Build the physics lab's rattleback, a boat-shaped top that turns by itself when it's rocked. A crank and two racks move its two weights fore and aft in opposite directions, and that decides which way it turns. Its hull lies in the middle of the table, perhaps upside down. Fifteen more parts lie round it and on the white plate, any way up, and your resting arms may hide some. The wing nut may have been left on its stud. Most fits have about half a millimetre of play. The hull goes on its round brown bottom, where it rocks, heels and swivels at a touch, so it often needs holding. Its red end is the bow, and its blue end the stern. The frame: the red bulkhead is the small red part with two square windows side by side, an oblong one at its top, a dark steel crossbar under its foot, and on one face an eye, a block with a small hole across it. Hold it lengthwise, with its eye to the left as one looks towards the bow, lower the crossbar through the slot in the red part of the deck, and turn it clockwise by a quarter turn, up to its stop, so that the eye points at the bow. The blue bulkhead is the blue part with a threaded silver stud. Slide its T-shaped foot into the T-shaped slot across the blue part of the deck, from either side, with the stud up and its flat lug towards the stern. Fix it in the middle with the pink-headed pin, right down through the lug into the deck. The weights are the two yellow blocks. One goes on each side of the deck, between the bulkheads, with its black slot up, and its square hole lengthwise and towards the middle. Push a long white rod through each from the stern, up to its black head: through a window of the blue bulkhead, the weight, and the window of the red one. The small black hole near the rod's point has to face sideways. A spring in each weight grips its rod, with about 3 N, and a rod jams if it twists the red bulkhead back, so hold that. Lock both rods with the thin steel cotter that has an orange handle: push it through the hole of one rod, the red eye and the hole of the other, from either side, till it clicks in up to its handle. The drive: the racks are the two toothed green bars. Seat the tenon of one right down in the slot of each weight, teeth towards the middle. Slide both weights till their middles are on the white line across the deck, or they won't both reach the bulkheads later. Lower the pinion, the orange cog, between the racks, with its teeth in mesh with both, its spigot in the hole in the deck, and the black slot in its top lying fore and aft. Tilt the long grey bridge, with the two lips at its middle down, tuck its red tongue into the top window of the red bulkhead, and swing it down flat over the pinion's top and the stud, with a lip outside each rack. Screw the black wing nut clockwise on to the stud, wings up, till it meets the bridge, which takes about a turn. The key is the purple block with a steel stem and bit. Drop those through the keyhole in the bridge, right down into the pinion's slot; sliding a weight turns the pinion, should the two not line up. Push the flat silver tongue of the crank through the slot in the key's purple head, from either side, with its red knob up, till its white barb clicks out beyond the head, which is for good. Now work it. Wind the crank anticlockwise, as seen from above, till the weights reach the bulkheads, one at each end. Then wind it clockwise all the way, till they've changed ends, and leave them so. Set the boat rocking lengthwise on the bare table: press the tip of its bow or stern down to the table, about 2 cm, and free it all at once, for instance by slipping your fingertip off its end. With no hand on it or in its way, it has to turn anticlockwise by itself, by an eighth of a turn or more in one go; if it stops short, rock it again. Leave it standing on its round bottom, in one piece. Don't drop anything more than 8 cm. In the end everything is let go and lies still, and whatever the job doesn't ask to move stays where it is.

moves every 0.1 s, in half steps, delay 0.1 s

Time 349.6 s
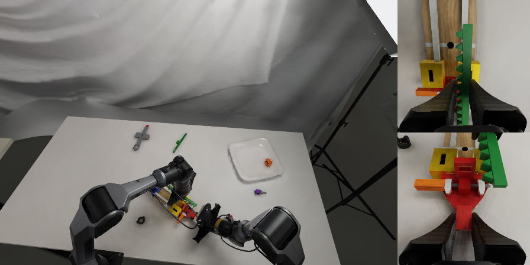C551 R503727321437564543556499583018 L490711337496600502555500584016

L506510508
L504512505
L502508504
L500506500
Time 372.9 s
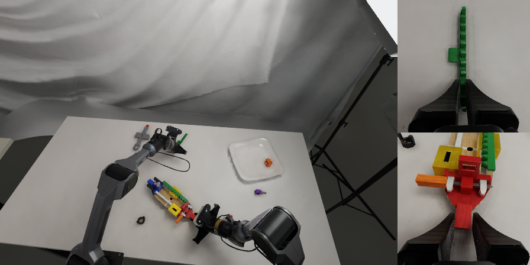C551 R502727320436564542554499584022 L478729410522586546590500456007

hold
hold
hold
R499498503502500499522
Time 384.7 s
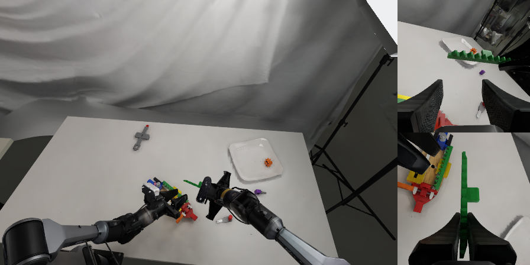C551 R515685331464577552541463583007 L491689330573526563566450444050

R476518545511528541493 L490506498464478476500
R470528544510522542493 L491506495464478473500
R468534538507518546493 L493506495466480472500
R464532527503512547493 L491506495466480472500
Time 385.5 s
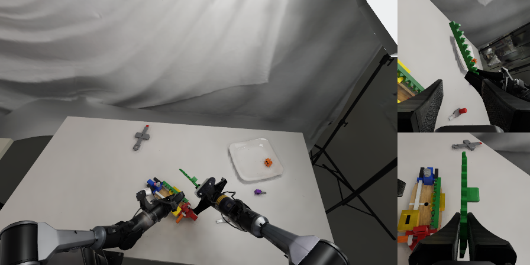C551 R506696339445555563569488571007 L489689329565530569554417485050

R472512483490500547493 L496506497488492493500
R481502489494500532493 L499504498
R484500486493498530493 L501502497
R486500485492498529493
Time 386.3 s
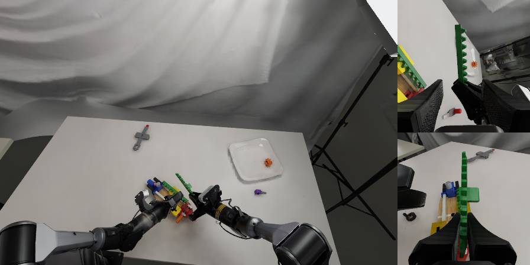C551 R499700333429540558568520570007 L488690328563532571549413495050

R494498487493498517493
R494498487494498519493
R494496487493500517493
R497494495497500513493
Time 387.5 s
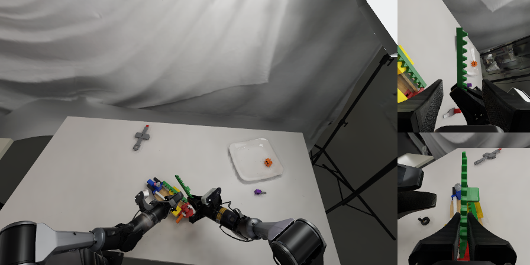C551 R498700330424534554564533569007 L488690328563532571549413495050

hold
L512506514498502501486
L521510525496504502486
L524512531496504502492
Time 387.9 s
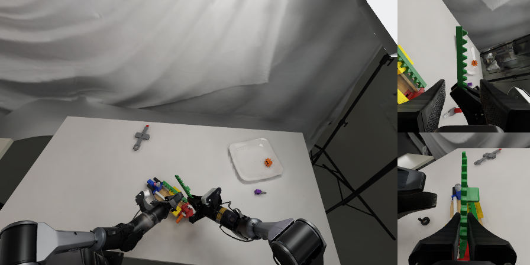C551 R498700330423534554564533569007 L489691329564532570550414494040

L523510529
L521508525
L518506522
L511502517
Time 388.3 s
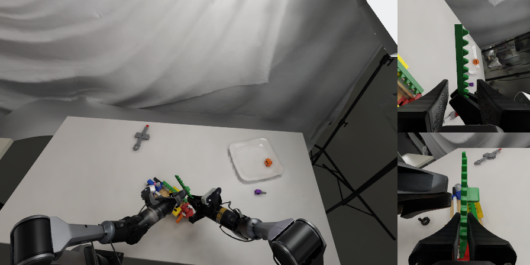C551 R498700330423534554564533569007 L492693333565534568551414493036

L510502515
L511502517
L512502521
L512500521500496496500
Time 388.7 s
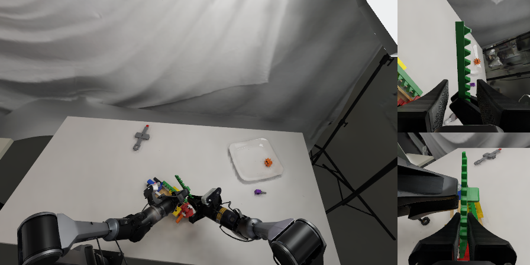C551 R498700330423534554564533569007 L494694334565535568552415494036

L509496518500496496500
L505494515502496495500
L503492512502496495500
L501492511500496496500
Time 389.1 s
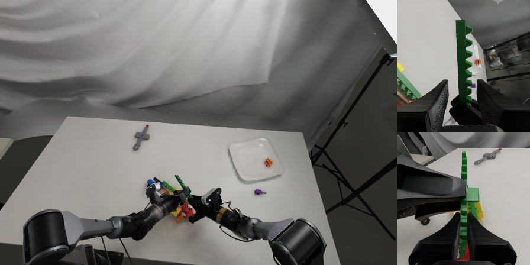C551 R498700330423534554564533569007 L495695335565535568552415494036

L503492510
L502492508
L499494507
L498498505
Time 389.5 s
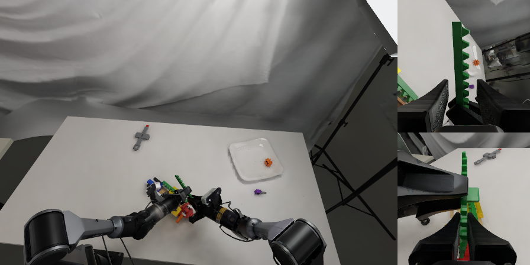C551 R498700330423534554564533569007 L496694336565534568551414494036

L497500504
hold
hold
L500500500500500500472
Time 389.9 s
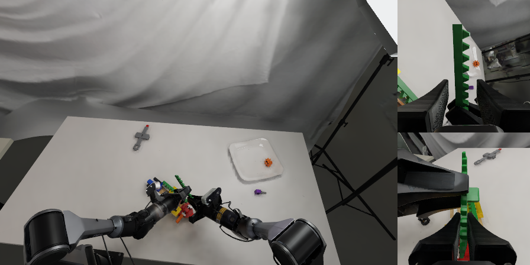C551 R498700330423534554564533569007 L496694336565534569551414495036

L500500500500500500472
L500500500500500500485
L500498500502500499493
L500498500502500499493
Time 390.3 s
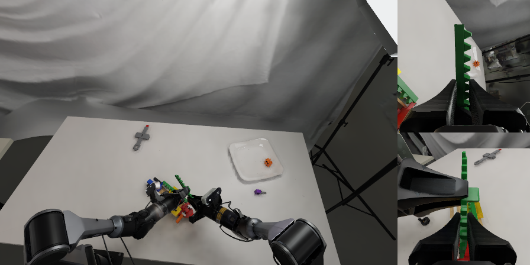C551 R498700331423534555564533569007 L495694337564534569551414495016

L500500500500500500493
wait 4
R500502500500500500514
R500502500500500500514
R500500500500500500511
hold
hold
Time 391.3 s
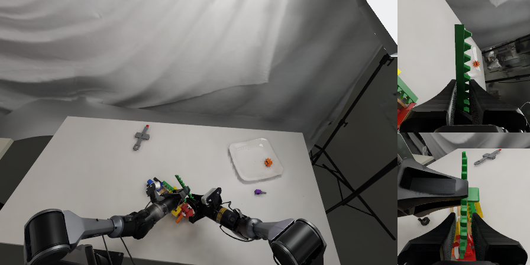C551 R498700331423534555564533569020 L495694337564534569551414495016

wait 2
R513496491
R527490482
R542488473501500497500
R548486465500500496500
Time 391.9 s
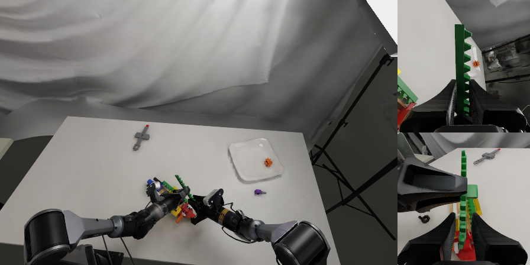C551 R500699329424534555564532569020 L495694337564534569551414495016

R537512466500498482536
R527540469501496470536
R518564473500492460523
R514572473500490455505
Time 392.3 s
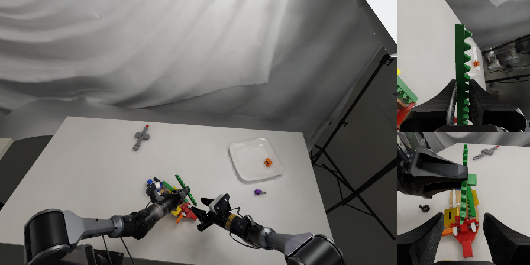C551 R506701323426540554565526571052 L495694337564534569551414495016

R514572473500490455500 L505508502492502502490
R515576472500490455500 L510518502485502505490
R518578469498488454500 L512530505471502510490
R522576467498486454500 L513540505464504513490
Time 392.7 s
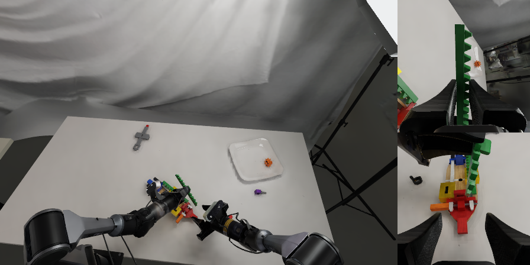C551 R507711319433555549564509577055 L496695337564537567551414499016

R517554476496490469500 L509544505457502517490
R514532487496496482500 L504544503456502519490
R508518494496500493500 L492542502455498522490
R507512496496502495500 L483540502456498524490
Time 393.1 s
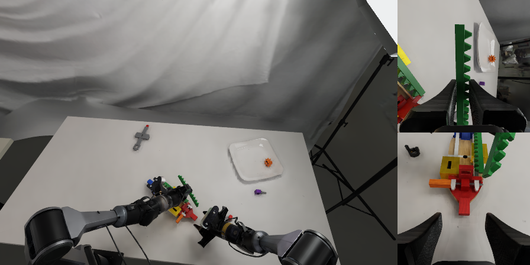C551 R509717315438564545559500580055 L497700339560555557558420517016

R505510497 L472534502457496526490
R505510497 L465530502457492526490
R504508500 L456524501460490527490
R503506501 L447520501461488530490
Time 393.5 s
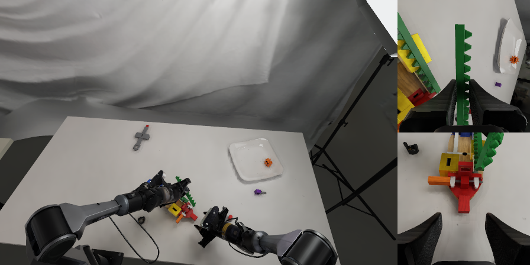C551 R509718315439566545560500580055 L494704340551574544566433536016

L438514501462486532490
L433510500464484531490
L425504497465480533490
L421500494465478533490
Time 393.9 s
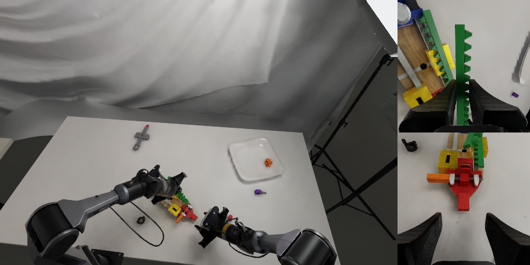C551 R510719315440567545560500580055 L485705341536588532571452552016

L435496485467478532490
L448494476467478532490
L477498462466476530490
L498500450466474530490
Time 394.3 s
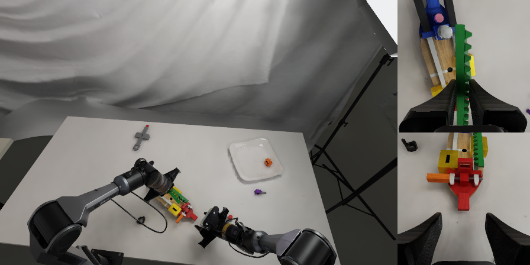C551 R510719315440567545560500580055 L477703340519596520570473566016

L516506446472478525490
L520506450481484520490
L517508458486488516490
L513506467489490514490
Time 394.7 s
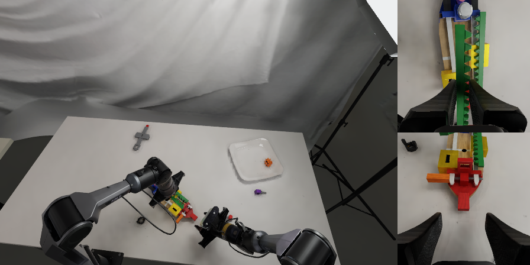C551 R510719315440567545560500580055 L480704333507599508564489576016

L509506473492492511490
L506504477494494510490
L504504480494494510490
L504504480494494510490
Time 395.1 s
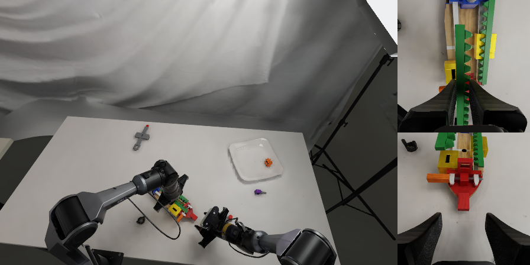C551 R510719315440567545560500580055 L483704330503600505562494578016

L504504480494494510490
L502504481494496510490
L497504486495496509490
L493502490496498506490
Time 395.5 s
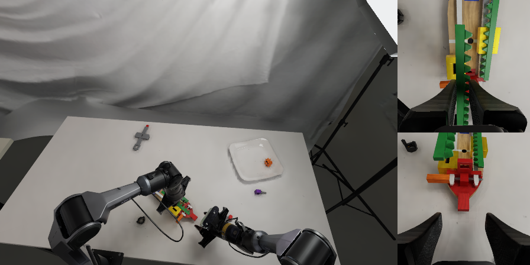C551 R509719315440567545560500580055 L485704328501600503560497580016

L492502493496498506490
L492502493496500506490
L492502493496500506490
L493502495
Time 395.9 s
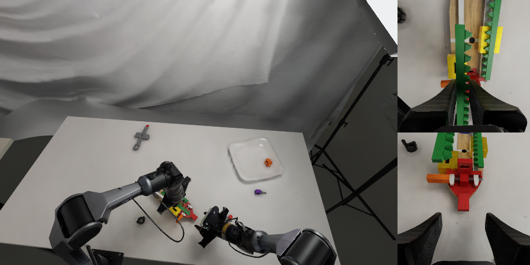C551 R509719315440566545560500580055 L485704327500600502560498580016

L496502497
hold
hold
hold
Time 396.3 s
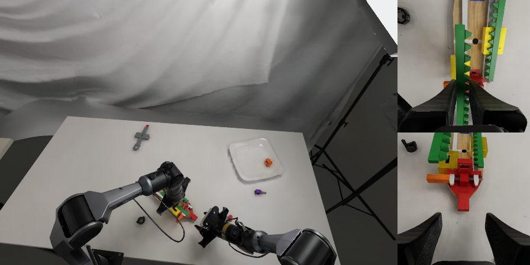C551 R509719315440567545560500580055 L484705327498600501560500580016

hold
R493506504502500499488 L498508501
R485512510502500499488 L497516504
R479516517503500501493 L497524504
R477514520 L497528504
